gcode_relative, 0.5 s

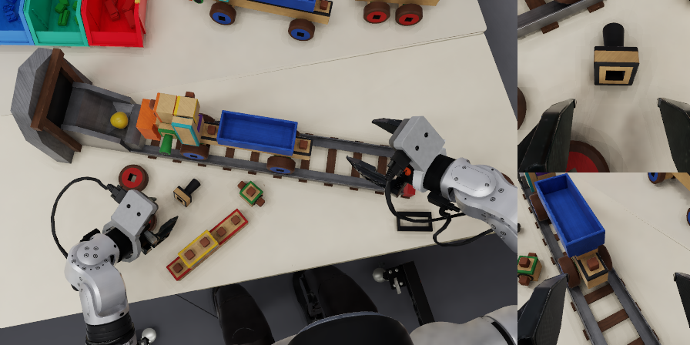R 301 -125 203, 65 60 -48, 69 -72 3, 64. L 281 206 51, 48 -56 -67, -75 -66 2, 48. Camera 138 62 822, 23 -4 -97, -17 -98 0

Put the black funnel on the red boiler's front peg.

T1 G91 G1 X1.2 Y-1.0 Z0.1 A0.2 B-0.3 C0.0 S63.9
T2 G91 G1 X-1.4 Y-0.9 Z-1.4 A0.1 B-0.1 C-0.8 S47.9
